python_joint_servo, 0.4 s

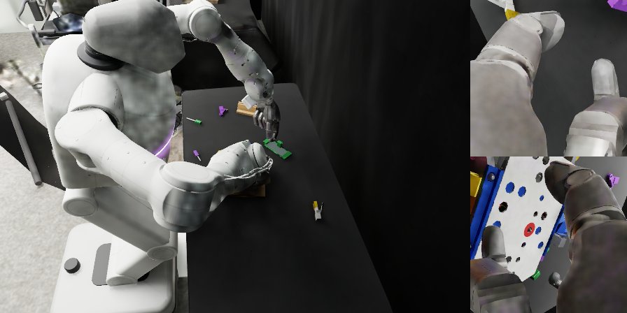R joints 114 -45 -41 105 -38 7 -25, 371 -66 171, -47 45 -76, -83 7 55, 48, tips -51 -67 200, -48 -125 200, -24 -78 97, -5 -82 91, 16 -87 80. L joints 107 -10 -79 61 41 23 -5, 504 127 126, -26 -82 -51, 33 42 -84, 33, tips -47 74 197, -45 114 197, -25 77 99, -5 79 94, 14 83 85. Camera 259 -829 1058, 8 68 -73, 99 -12 0
right.servo_j([1.994, -0.778, -0.723, 1.825, -0.670, 0.131, -0.434])
right.gripper.move(0.048)
right.move_thumb(-0.051, -0.067, 0.200)
right.move_index(-0.048, -0.125, 0.200)
right.move_middle(-0.024, -0.078, 0.097)
right.move_ring(-0.005, -0.082, 0.091)
right.move_little(0.016, -0.087, 0.080)
left.servo_j([1.875, -0.182, -1.372, 1.062, 0.721, 0.396, -0.089])
left.gripper.move(0.033)
left.move_thumb(-0.047, 0.074, 0.197)
left.move_index(-0.045, 0.114, 0.197)
left.move_middle(-0.025, 0.077, 0.099)
left.move_ring(-0.005, 0.079, 0.094)
left.move_little(0.014, 0.083, 0.085)

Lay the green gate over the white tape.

right.gripper.move(0.049)
right.move_index(-0.048, -0.124, 0.200)
left.servo_j([1.912, -0.172, -1.416, 1.149, 0.673, 0.241, 0.011])
left.gripper.move(0.036)
left.move_thumb(-0.046, 0.074, 0.197)
